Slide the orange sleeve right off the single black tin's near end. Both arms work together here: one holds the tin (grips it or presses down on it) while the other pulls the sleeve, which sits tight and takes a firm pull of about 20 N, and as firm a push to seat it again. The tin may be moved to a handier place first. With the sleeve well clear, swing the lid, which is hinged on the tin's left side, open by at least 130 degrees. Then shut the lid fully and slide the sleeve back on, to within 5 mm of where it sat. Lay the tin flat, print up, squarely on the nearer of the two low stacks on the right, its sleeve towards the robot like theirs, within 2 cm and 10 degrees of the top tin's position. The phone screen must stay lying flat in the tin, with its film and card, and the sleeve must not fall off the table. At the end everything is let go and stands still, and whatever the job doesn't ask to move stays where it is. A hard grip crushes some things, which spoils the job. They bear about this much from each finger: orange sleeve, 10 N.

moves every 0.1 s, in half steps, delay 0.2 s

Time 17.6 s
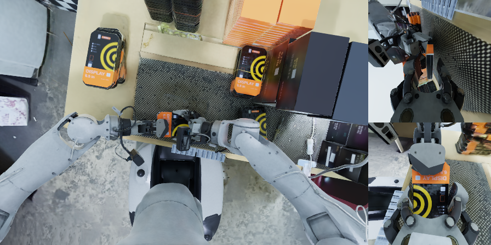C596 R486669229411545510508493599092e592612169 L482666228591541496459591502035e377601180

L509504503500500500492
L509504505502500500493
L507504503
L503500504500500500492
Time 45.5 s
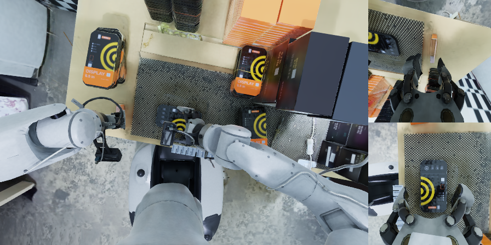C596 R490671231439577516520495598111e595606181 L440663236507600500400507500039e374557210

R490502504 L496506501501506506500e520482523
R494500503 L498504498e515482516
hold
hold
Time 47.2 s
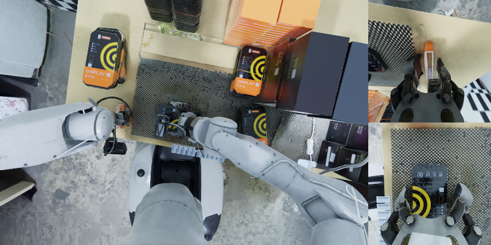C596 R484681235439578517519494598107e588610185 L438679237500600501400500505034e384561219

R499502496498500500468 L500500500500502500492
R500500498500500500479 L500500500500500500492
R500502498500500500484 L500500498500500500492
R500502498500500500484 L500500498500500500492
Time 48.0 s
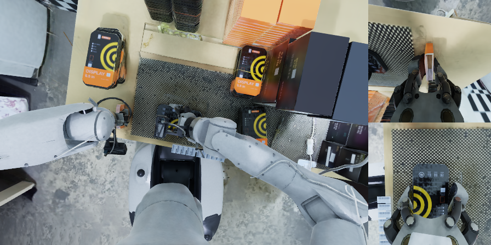C596 R484681235439577516519494598092e588610185 L438680236500600501400500505015e384561219

L500500500
L500500498500500500506
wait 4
R502490500502500510490 L504482499499500484500
R502480500503500518490 L508464499497500468500
R504476497506496521490 L507462505498498464500
R502472498506490523490 L513468506500498464500
R504472497504490524490 L518478501498498464500
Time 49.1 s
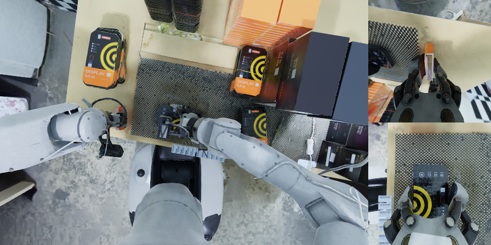C596 R485679234433572517519494598092e590609183 L440676236516599499401516505014e378558214

R505472503504492522490e514494485 L520486501498498464500
R506474501504490522490e510496486 L520492501498498466500
R504472501504490524490 L522492500498498466500
R509474503504492524490 L524490500498500464500
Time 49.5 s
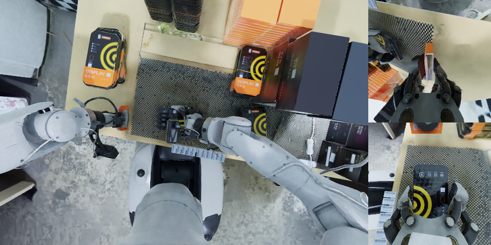C596 R485674233421559513512494599092e594607180 L445671235543590498410543505014e371558207

R509474503504492524490 L522492500498500464500
R505484503502494514490 L520494501498498464500
R501492506 L522494498496498464500
R497492507 L522494498496498464500
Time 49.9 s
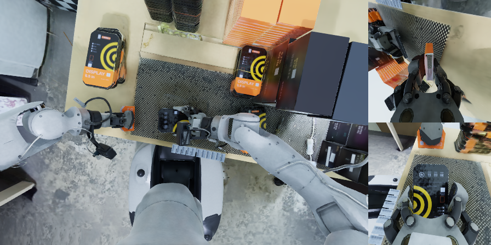C596 R487670232412546508506493600092e596606179 L451669235566575497425566504014e369561204

R495492505 L524494498498500464500
R495492505 L524494498498500466500
R495490505 L524494498496500466500
R494492503 L526494498496500464500e518554499
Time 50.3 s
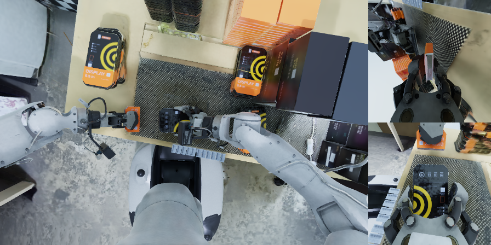C596 R488670233411545508506494600092e596606179 L457666235584554496446584502014e371568204

R494492503 L526496498498500464500e522560496
R496494503 L528498499498498464500
R498496502 L528502499497500470500
L520504499499500480500
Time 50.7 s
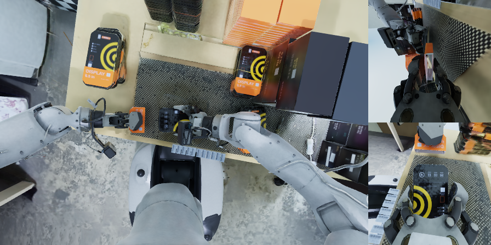C596 R487669233411545508505493600092e596606180 L462664234596529495471596501014e375578204

L516504499499500484500e515544483
L514502500500500486500e512544478
L515502504500498488500
L514500502500500488500
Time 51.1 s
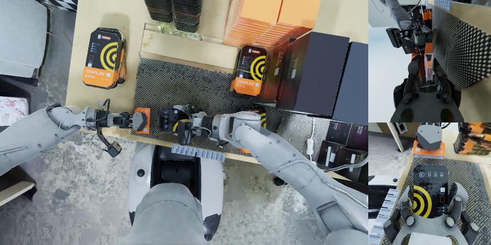C596 R487669233411545508506493600092e596606180 L466664233599514494486599499014e380587204

L514500502500500488500
L513502502500500490500e517536479
L510502500501500492500e510534474
L505500505499496494500
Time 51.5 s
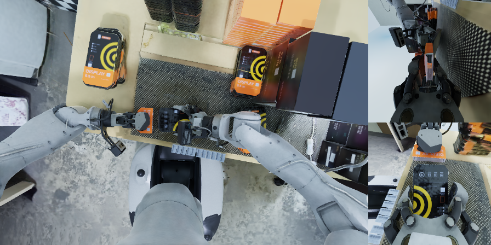C596 R487669233411545508506493600092e595606180 L469664233600506494494600499014e383592202

hold
hold
hold
hold
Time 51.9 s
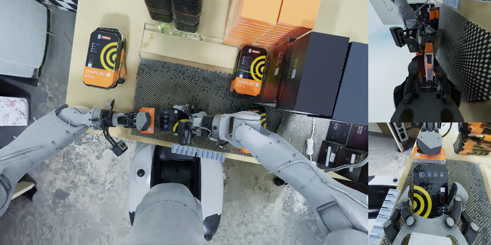C596 R487669233411545508506493600092e595606180 L469664234600503495497600499014e384596199

R500502500500502502490 L505504503502498500500
R498502498503502504490 L509508507504494497500
R502506498 L515506504
R502506498 L514506500e509522480
R502506498 L510504500e506522477
R501504496 L507496503
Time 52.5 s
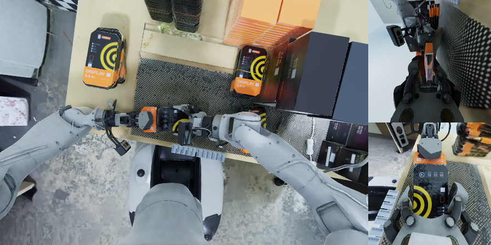C596 R487669234410543509506492599092e595606179 L472666234600502497498600500014e385598198

R502504498 L504490501
R500502498 L502492502
L502492502e495508485
L505488503e495508481
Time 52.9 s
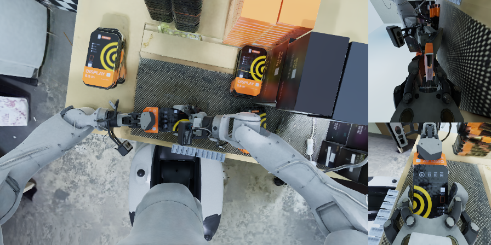C596 R487669233410543509506492599092e595607179 L473665234600502498498600500014e385600195

L503488504
L503492504
L502494502
L502496500
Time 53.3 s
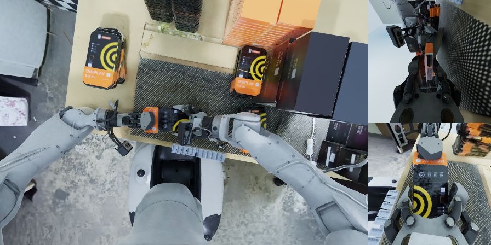C596 R487669233410543509507492599092e595607179 L473665234600503498497600500014e384600193

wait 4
L500496500500502510500
L500494500501502520500
L500490502502502524500
L502490502502500526500
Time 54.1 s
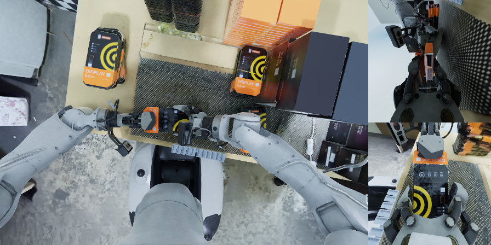C596 R487669233410543509506492599092e595607179 L473664234600507497493600500014e382599193

L504490501502500526500
L506490499502502524500
L508492501503502520500e483482495
L512492500503502516500e489490494
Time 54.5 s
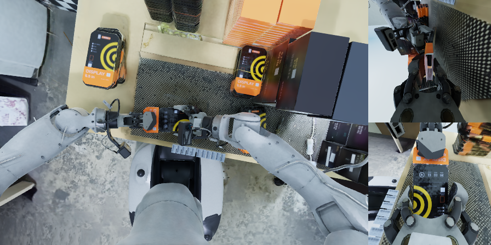C596 R487669233410543509507492599092e595607179 L473664234596527498473596500014e375591193

L514496498502500510500
L510500500
L510502500
L512504500
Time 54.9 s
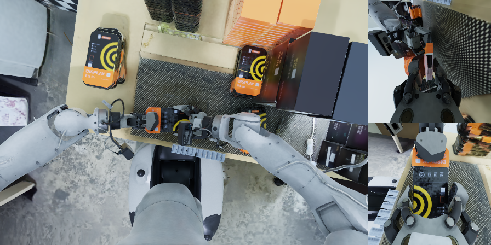C596 R487669233410543509507492599092e595607179 L475664234593537497463593502014e373589192

L508502501
L504502499
hold
hold
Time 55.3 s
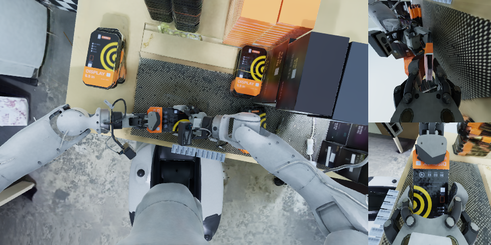C596 R487669233410543509507492599092e595607179 L476664234593537498463593502014e374590192

L506502499
L508504499499502496500
L510506498
L514504498
L514502498
L512504498
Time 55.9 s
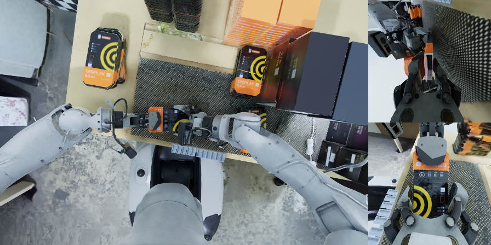C596 R487669233410543509507492599092e595607179 L477665234593536497464593503014e375591193

L512506498
L512506498
L510504500
L510504500
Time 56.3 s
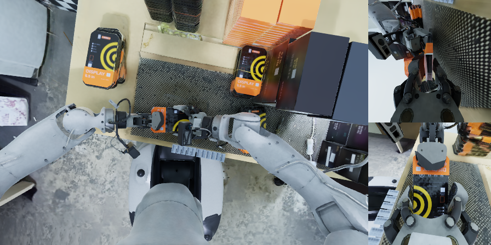C596 R487669233410543509506492599092e595607179 L479665234593535497465594503014e376592194

L512506500
L512506498
R502500500500500500523 L506504499
R502500500500500500523
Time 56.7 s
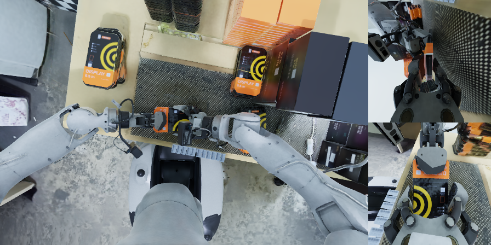C596 R487669233410543509506492599092e595607179 L481666234593535497465594503014e377593194

R500500500500500500517
hold
hold
hold
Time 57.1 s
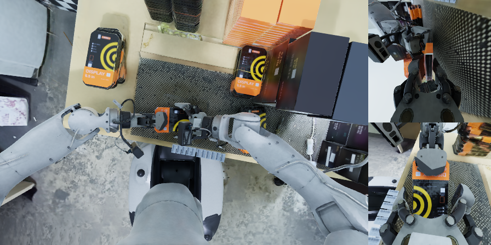C596 R487669233410543509506492599113e595606179 L482666234594535497465594503014e378593194

hold
R504506499498500486500
R510512500495500472500
R509504503497500470500
R509504503497500468500
R507504503497500468500
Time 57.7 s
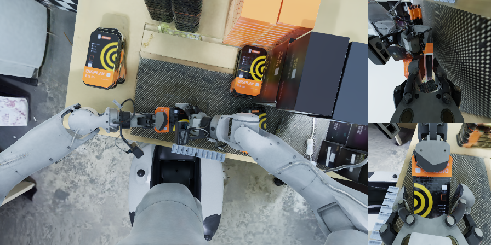C596 R488672233417555508506494600113e596606180 L482667234593535497465594503014e378593194

R502502502497500470500
R502504500497500470500
R502504502497498470500
R502504502497498468500
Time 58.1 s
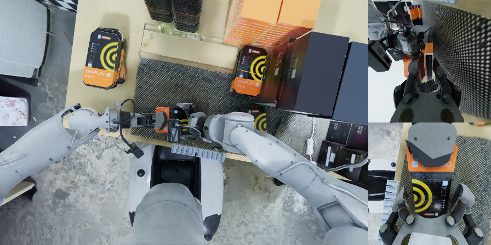C596 R491675233434574507506496600113e594606184 L482667234593535497465594502014e378593194

R500502502497500468500e463518523
R498502500497498470500e459520521
R498504500497500472500
R496502503499500484500
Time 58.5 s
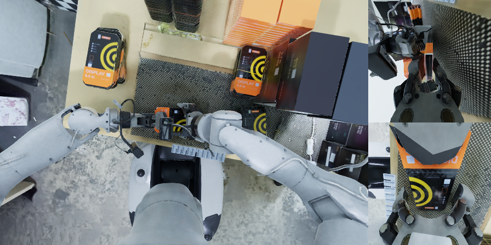C596 R494677232454589504505498600113e589608188 L482667234593535497465594502014e378593194

R492496501
R498498502500500500462
R498498502500500500462
R498498502500500500474
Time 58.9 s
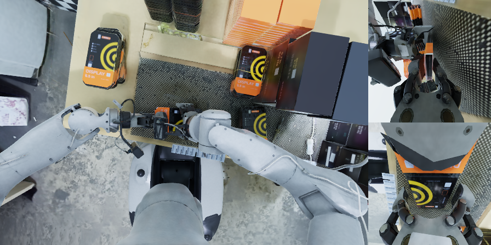C596 R494677232463593503504499600107e584609191 L482667234593535497465594502014e378593194

R498498500500500500482
R498500500500500500482
R498500500500500500482
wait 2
L506500501
L510502500
R498498500 L512502498
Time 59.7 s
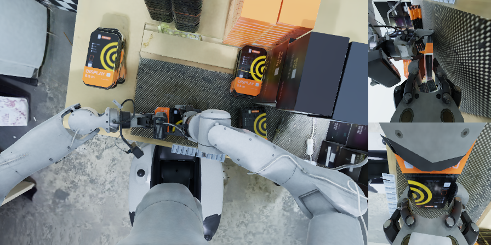C596 R494677232463593503504499600094e584609191 L482667234593535496465594502014e378593194

R496498501 L512500498
R494498499 L512498498
R492496499 L512496498
R490496500 L516494497
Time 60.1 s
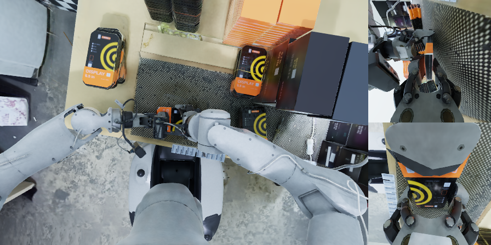C596 R494677233464593503505499600094e584609192 L484667234593536497464593502014e379594195

R487494498 L517494495
R487494498 L521496494
R487494496 L523496494
R485492496 L523494492
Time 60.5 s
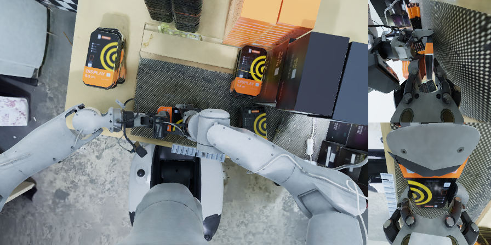C596 R494678233465594503505499600094e583609192 L484668235593537498463593502014e379594195

R483492495499498506490 L523494492
R481492495499498506490 L523492492
R481490495499498506490 L521492490
R481490495499498506490 L521490490
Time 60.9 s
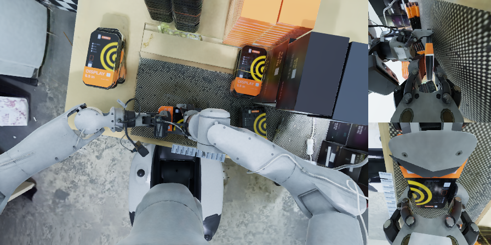C596 R495678233466594503505499600094e584609192 L485669235593537498463593502014e380595195

R481490495499498506490 L519490491
R481490495501498506490 L519490491
R481490495501498506490 L517490491
R481490495501498506490 L517490491
R481490495499498506490 L517490491
R481490495499498506490 L517490491
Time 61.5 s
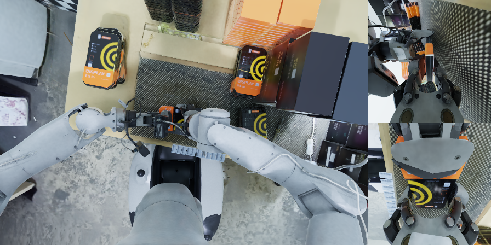C596 R495678233466594503505499600094e584609192 L486669235593537498463593502014e380595195

R481492495499498506490 L517490491
R481492495501498506490 L515490491
R481492495 L515490491
R483492495 L515490491
R483492495 L515490491
R483492495 L515490491
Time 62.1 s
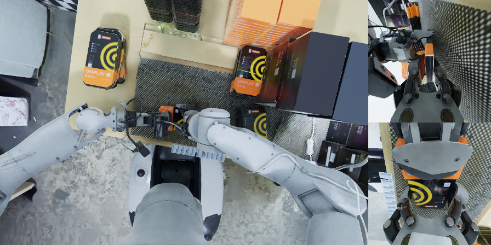C596 R495678233466594503505498600094e584609192 L486669235593537498463593502014e381595195

R483492495 L515490491
R483492495 L515490491
R483492495 L515490491
R489496498 L508496497
R498500500 L500500500
L500500498500502498526
L502500498500500500526
L502500498500500500517
hold
